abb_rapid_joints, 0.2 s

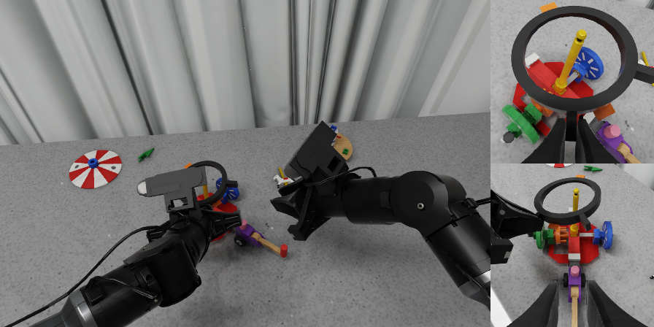R joints 14 73 -75 34 57 -48, 311 -121 214, 48 59 -65, 78 -63 0, 19. L joints -57 95 -83 45 52 -82, 343 9 142, 73 -13 -67, 0 -98 19, 7. Camera 2 -30 654, 66 -7 -75, -10 -99 0
T_ROB_R: MoveAbsJ [13.9,73.3,-74.5,33.8,56.7,-48.1], vmax, fine, tool0;
T_ROB_R: g_MoveTo 18.8;
T_ROB_L: MoveAbsJ [-56.6,95.2,-82.9,44.9,51.9,-82.3], vmax, fine, tool0;
T_ROB_L: g_MoveTo 6.7;

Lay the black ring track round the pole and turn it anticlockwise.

T_ROB_R: g_MoveTo 18.9;
T_ROB_L: MoveAbsJ [-54.9,100.4,-83.9,43.6,51.9,-76.6], vmax, fine, tool0;
T_ROB_L: g_MoveTo 0.0;
